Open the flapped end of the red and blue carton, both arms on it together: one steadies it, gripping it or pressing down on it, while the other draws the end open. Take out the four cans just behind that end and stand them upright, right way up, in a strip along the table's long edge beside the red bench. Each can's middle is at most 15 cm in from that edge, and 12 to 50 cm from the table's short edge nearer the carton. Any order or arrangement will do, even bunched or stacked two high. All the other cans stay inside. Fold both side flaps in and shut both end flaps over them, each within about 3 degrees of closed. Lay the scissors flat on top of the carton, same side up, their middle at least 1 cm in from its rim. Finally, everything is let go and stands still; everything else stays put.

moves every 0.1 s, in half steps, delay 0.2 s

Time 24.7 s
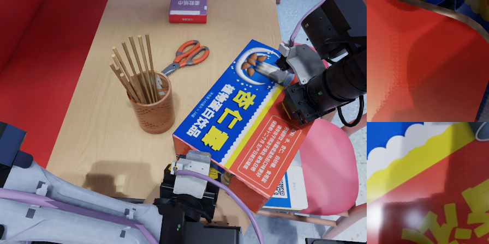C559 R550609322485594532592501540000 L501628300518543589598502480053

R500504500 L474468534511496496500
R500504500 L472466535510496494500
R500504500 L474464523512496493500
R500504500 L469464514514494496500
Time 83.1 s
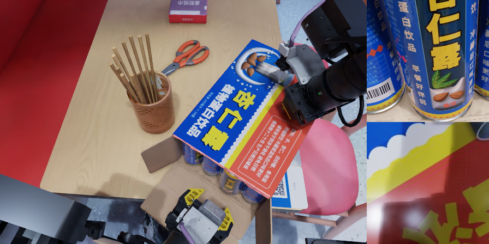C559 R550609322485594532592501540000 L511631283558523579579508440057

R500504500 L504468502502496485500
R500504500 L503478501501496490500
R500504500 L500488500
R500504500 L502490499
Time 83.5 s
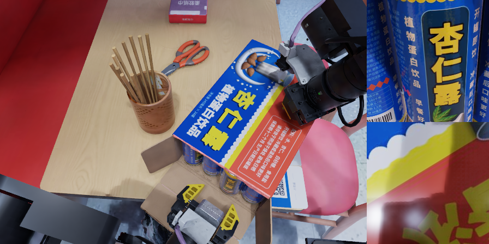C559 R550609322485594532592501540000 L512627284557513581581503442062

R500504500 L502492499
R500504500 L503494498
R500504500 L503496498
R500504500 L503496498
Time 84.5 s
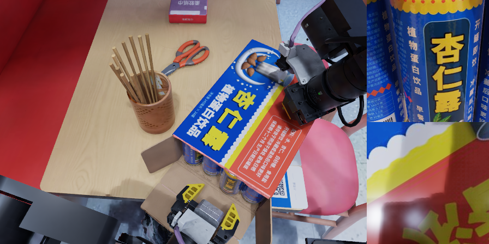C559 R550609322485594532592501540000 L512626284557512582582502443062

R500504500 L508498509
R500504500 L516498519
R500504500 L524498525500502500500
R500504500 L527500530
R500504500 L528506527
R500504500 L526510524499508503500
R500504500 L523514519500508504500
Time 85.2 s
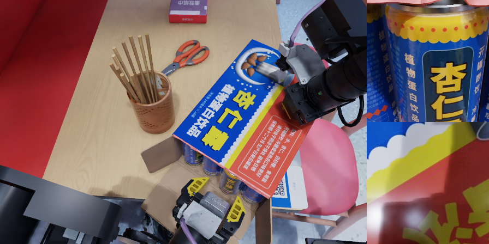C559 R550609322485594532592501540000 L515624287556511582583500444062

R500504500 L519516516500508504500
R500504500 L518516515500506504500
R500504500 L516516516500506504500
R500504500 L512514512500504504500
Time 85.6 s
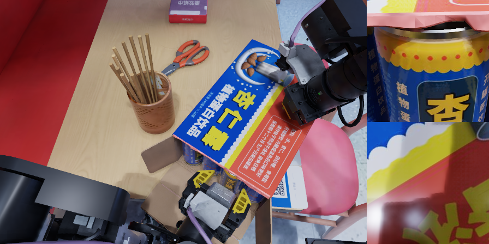C559 R550609322485594532592501540000 L517623290556511582582499443062

R500504500 L512514512500504504500
R500504500 L513516513500504504500
R500504500 L513516513500504504500
R500504500 L511516514500504504494
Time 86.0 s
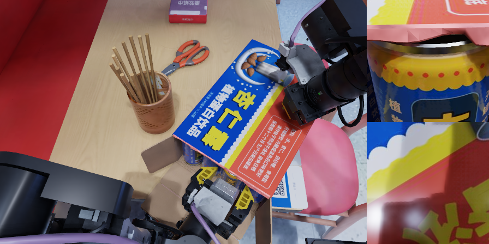C559 R550609322485594532592501540000 L519623292557510582582499443062

R500504500 L511516519500504504494
R500504500 L510516517500504504500
R500504500 L511516507500506504500
R500504500 L511514507500506504500
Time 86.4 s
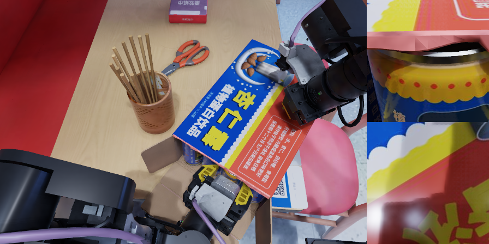C559 R550609322485594532592501540000 L519624294556510582583500444056

R500504500 L511514507499506505500
R500504500 L510516505498506504478
R500504500 L510516505498506504478
R500504500 L507516508500504504485
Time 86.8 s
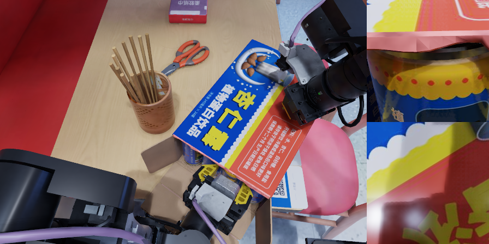C559 R550609322485594532592501540000 L519624294556510582583500444056

R500504500 L505514509500502504485
R500504500 L505514509500502504485
R500504500 L505514509
R500504500 L507514508
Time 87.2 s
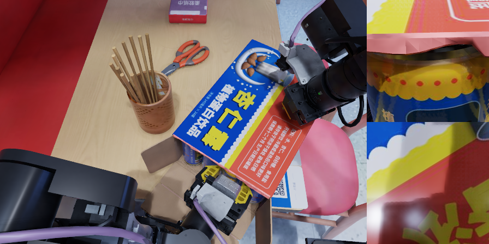C559 R550609322485594532592501540000 L520624294557510581582500443050

R500504500 L507514508
R500504500 L506514506
R500504500 L506514506
R500504500 L507514508
R500504500 L507514508
R500504500 L506514506
R500504500 L501510502
R500504500 L497506495
R500504500 L491500489
R500504500 L487496482
R500504500 L479496477
R500504500 L475496473
R500504500 L474496472
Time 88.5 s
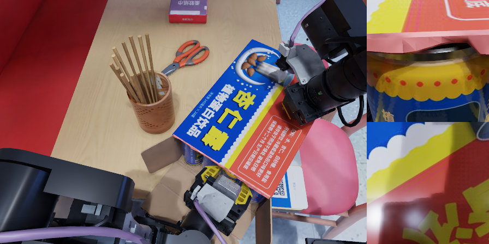C559 R550609322485594532592501540000 L520624293557511581582501442050

R500504500 L474496476
R500504500 L477494481
R500504500 L479494489
R500504500 L480494491
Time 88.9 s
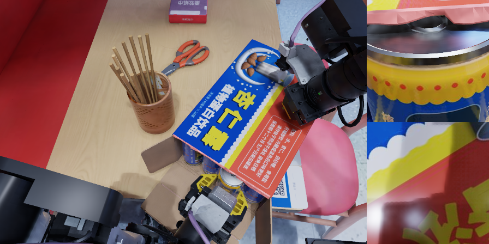C559 R550609322485594532592501540000 L517624288559512580581503441050

R500504500 L479494489
R500504500 L478494487
R500504500 L480492486
R500504500 L483492491
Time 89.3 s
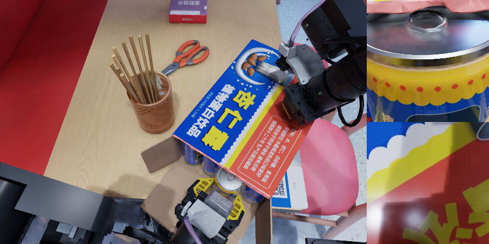C559 R550609322485594532592501540000 L516624287558512580581503441050

R500504500 L485492495
R500504500 L488492500
R500504500 L488492500
R500504500 L488492500
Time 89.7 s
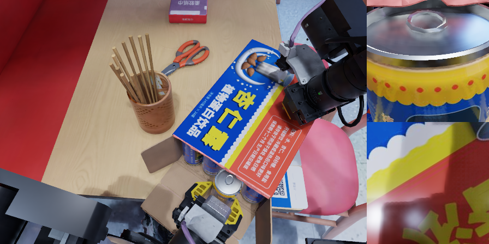C559 R550609322485594532592501540000 L515624285559512580580503441050

R500504500 L488492500
R500504500 L491492501
R500504500 L494492501
R500504500 L497494502
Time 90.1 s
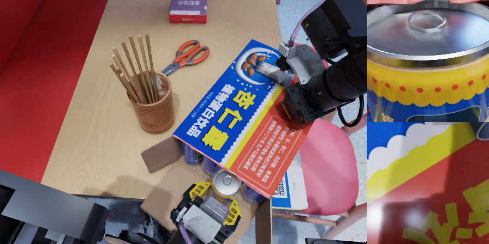C559 R550609322485594532592501540000 L514624285558512580581504441050

R500504500 L498494501
R500504500 L501494502
R500504500 L503494501
R500504500 L502494499
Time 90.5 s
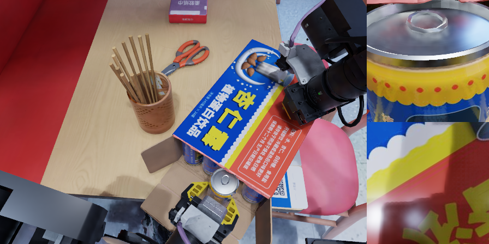C559 R550609322485594532592501540000 L513623285557512581581504442050

R500504500 L502494499
R500504500 L502496499
R500504500 L502496499
R500504500 L503496501
R500504500 L490494487
R500504500 L480490475498502497490
R500504500 L472466473
R500504500 L470450481501502502490
R500504500 L465434500502498508490
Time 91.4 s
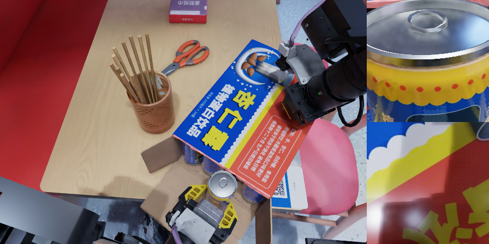C559 R550609322485594532592501540000 L512622283558511580581501441050

R500504500 L462432511505498513490
R500504500 L456430520507498519490
R500504500 L450434525508498525490
R500504500 L441440533511496531490
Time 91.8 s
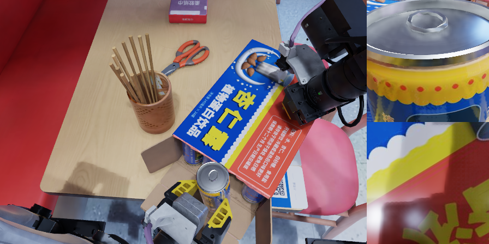C559 R550609322485594532592501540000 L507604281560508579580489441050

R500504500 L436442541512496532490
R500504500 L428448550511492533490
R500504500 L421450559510488532490
R500504500 L427468558510486532490
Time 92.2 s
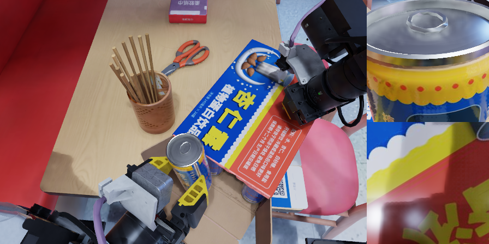C559 R550609322485594532592501540000 L497589286559507580581488442050

R500504500 L432486555508486533490
R500504500 L438498549508486533490
R500504500 L438504549506484529490
R500504500 L438502549503482524490
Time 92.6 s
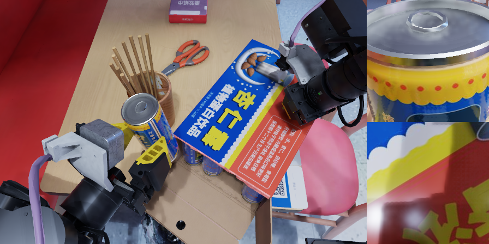C559 R550609322485594532592501540000 L483580296550508586586490451050

R500504500 L438506552502478522490
R500504500 L462508534502488522490
R500504500 L462516534500486523490
R500504500 L459522536499484522490
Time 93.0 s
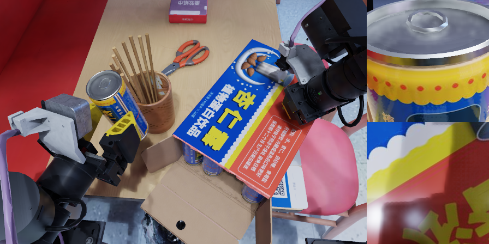C559 R550609322485594532592501540000 L471578305537508593593491464050

R500504500 L443528546498478520490
R500504500 L440536548498474520490
R500504500 L444546547496474521490
R500504500 L454544544495478519490
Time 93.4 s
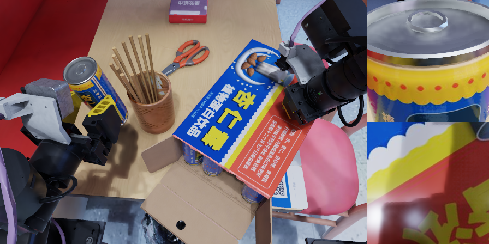C559 R550609322485594532592501540000 L461579312522508597597491478050

R500504500 L456542543496480516490
R500504500 L454536544496480512490
R500504500 L457532545496482509490
R500504500 L459528548497484507490
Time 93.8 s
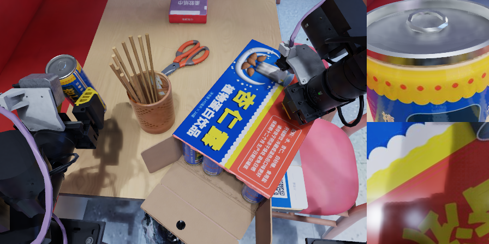C559 R550609322485594532592501540000 L451584319504510599600496496050

R500504500 L462526553496486505490
R500504500 L473520549498492504490
R500504500 L481516558498498504490
R500504500 L485510568499502503490
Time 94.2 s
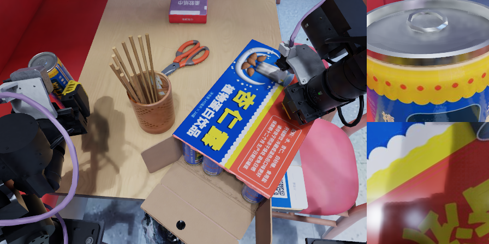C559 R550609322485594532592501540000 L437590327483511598598498518050

R500504500 L488502566
R500504500 L498496574503512501490
R500504500 L507488582505520497490
R500504500 L508480586508520498490
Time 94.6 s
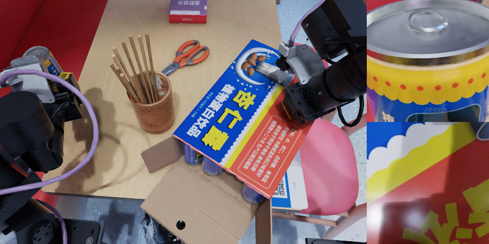C559 R550609322485594532592501540000 L430595336473514595596502527050

R500504500 L514472594510524497490
R500504500 L526458601516532495490
R500504500 L528442609522534494490
R500504500 L530444612522536494490
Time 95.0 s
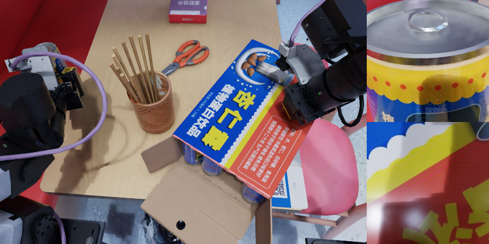C559 R550609322485594532592501540000 L426601347475522594597505525050

R500504500 L534454610521536497490
R500504500 L533460609521536497490
R500504500 L531462582520530498490
R500504500 L528468581520528498490
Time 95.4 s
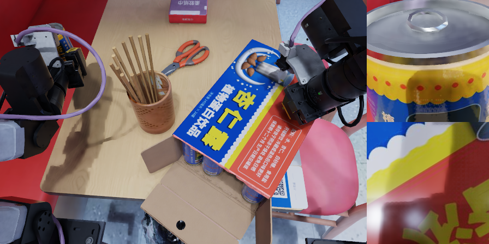C559 R550609322485594532592501540000 L427601362484521596599502516050

R500504500 L528474586519528500490
R500504500 L523486600516528500490
R500504500 L521484578514524501490
R500504500 L521488574516522500490
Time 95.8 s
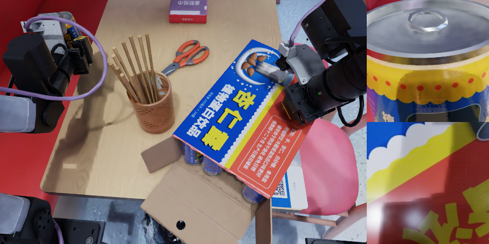C559 R550609322485594532592501540000 L429603374493520598600500507050

R500504500 L521492578517520501490
R500504500 L519502594517520501490
R500504500 L514500573514518501490
R500504500 L513504569514516501490
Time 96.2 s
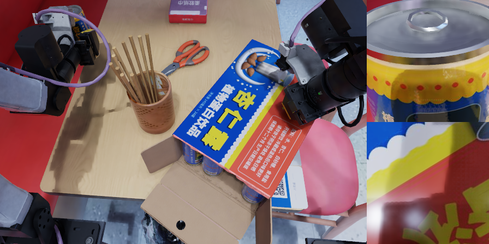C559 R550609322485594532592501540000 L430607384499519598600499501050

R500504500 L514508571514514501490
R500504500 L516518584515514502490
R500504500 L513514564513512502490
R500504500 L511520549511512503490
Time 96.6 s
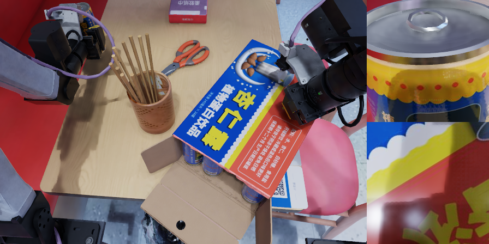C559 R550609322485594532592501540000 L431612393502518598600499498050

R500504500 L509516541513510502490
R500504500 L510516543514510501490
R500504500 L508508533513508502490
R500504500 L507506524510508501490
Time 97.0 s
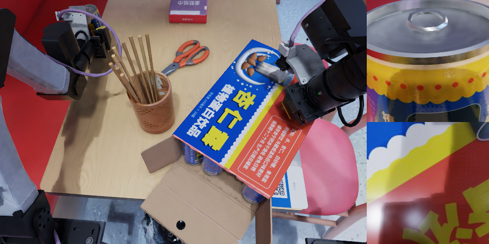C559 R550609322485594532592501540000 L432619401504518598600499496050

R500504500 L506500522513508502490
R500504500 L508502525513510502490
R500504500 L507508524513508502490
R500504500 L507506519510508501490
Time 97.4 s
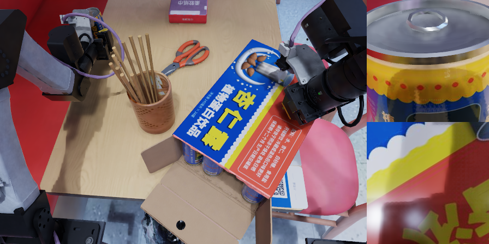C559 R550609322485594532592501540000 L432623403504518598600499496050

R500504500 L507506515508508502490
R500504500 L507512512505508501490
R500504500 L507518512505508501490
R500504500 L507518512505508501490
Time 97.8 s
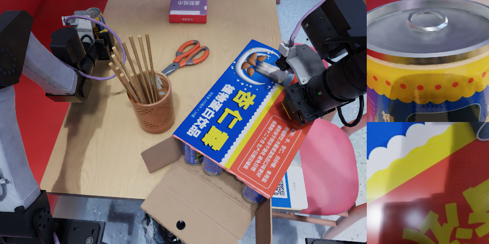C559 R550609322485594532592501540000 L432624405504515599600499496050

R500504500 L506518510504508502490
R500504500 L507518508501508502490
R500504500 L507518508501508502490
R500504500 L507518508499508503490
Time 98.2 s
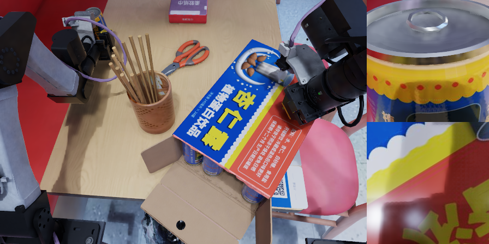C559 R550609322485594532592501540000 L432624405504513599600499496050

R500504500 L507518508501508502490
R500504500 L506518506498508501490
R500504500 L504518502496506500490
R500504500 L502518499496504500490
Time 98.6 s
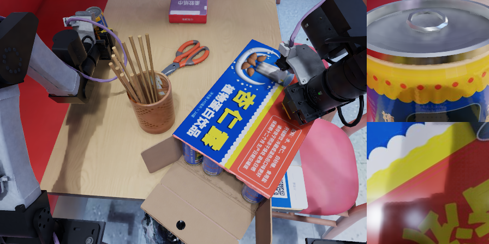C559 R550609322485594532592501540000 L433624406505511599600499495050

R500504500 L501518497494502501490
R500504500 L501516497494502501490
R500504500 L501516497493500500490
R500504500 L499516498493500500490
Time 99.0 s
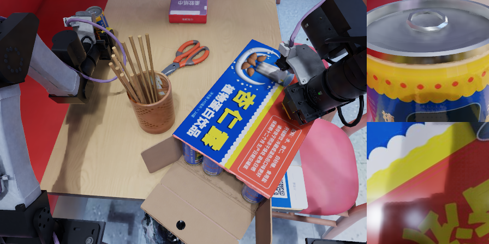C559 R550609322485594532592501540000 L433624406508510599600500492050

R500504500 L499516498493500500490
R500504500 L499516498493500500490
R500504500 L499516498495500499490
R500504500 L499516498
R500504500 L501516497
R500504500 L501516497
R500504500 L499514498
R500504500 L499514498
R500504500 L501514497
R500504500 L501514497
R500504500 L499514498
R500504500 L501514497
R500504500 L501512497496500500517
R500504500 L500512496496500500517
R500504500 L500510496496500500514
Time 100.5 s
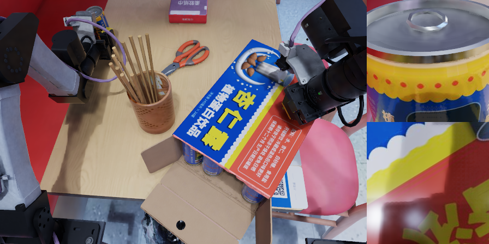C559 R550609322485594532592501540000 L433624407508510599600500492051

R500504500 L500478500507500500500
R500504500 L499454505516500500500
R500504500 L500452507516500500500
R500504500 L498442478513500502500
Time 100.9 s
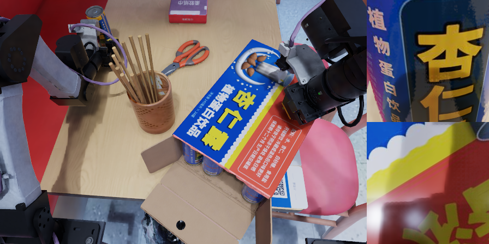C559 R550609322485594532592501540000 L433632405508520598600499492066

R500504500 L495438449507500500500
R500504500 L495440449
R500504500 L492436449501494502500
R500504500 L488446442493490504500
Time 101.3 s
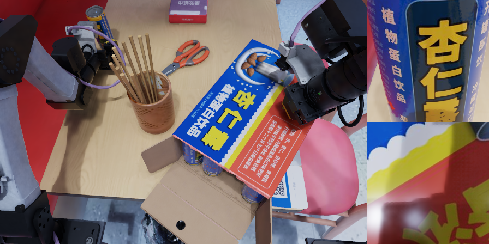C559 R550609322485594532592501540000 L433630401508520598600499492066

R500504500 L487462436487488505500
R500504500 L487466431481484507500
R500504500 L485478425477480509500
R500504500 L486488418471478510500
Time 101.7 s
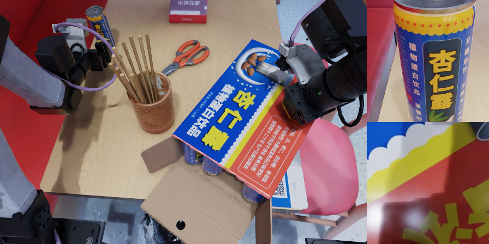C559 R550609322485594532592501540000 L431620390505521598600499495066

R500504500 L486492415472478512495
R500504500 L482496413472476512495
R500504500 L481502406471474513500
R500504500 L482510431474480511500
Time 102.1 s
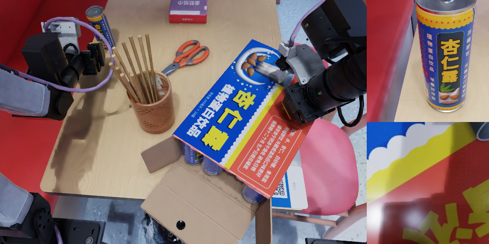C559 R550609322485594532592501540000 L430613378497529596600503503063

R500504500 L482510431477480512500
R500504500 L481512422478480513500
R500504500 L484506404476480514500
R500504500 L487500428484484512500
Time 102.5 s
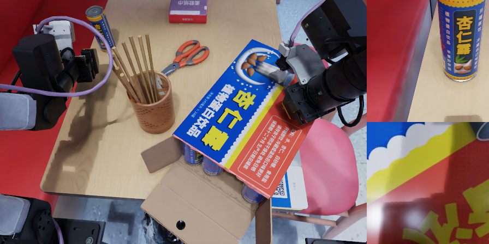C559 R550609322485594532592501540000 L429611368488536592599508510061

R500504500 L486500429486484511500
R500504500 L487510419481484511500
R500504500 L488508407481484511500
R500504500 L493496404486488511500
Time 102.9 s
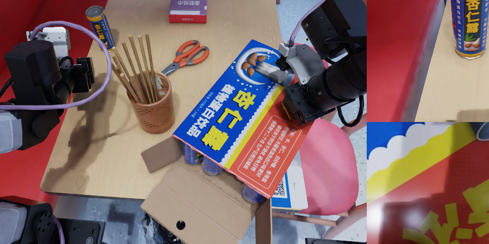C559 R550609322485594532592501540000 L429607357482539590598512515061

R500504500 L495500403486490511500
R500504500 L495512410484490512500
R500504500 L501516413483496510500
R500504500 L507516411482500509500
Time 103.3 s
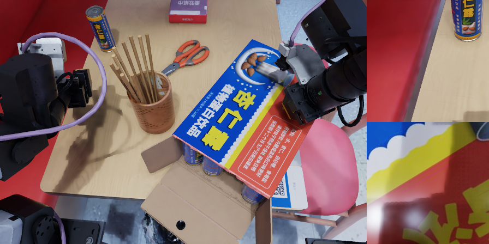C559 R550609322485594532592501540000 L431603346481539590598513515061

R500504500 L506516424484502508500
R500504500 L516512430485506507500
R500504500 L525506433485512507500
R500504500 L528498441487512505500
